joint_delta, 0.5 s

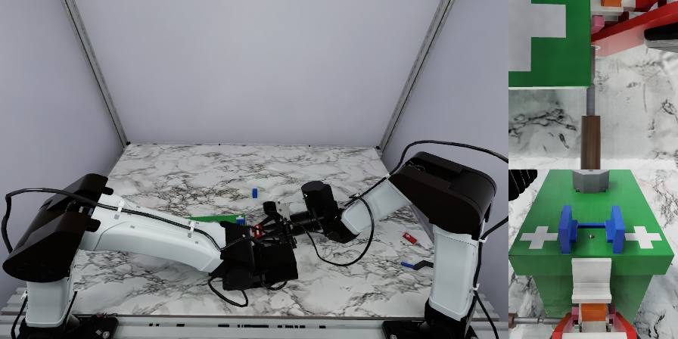R joints 42 113 43 40 -48 -22, 232 -22 68, -6 94 -33, 100 7 0, 37. L joints -82 117 83 -49 -26 -85, 132 7 50, 47 -6 -88, 6 -99 10, 9. Camera -175 -1 643, 76 0 -65, 1 -100 1

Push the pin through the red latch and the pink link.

R500511501498491497463 L507517513500494496491
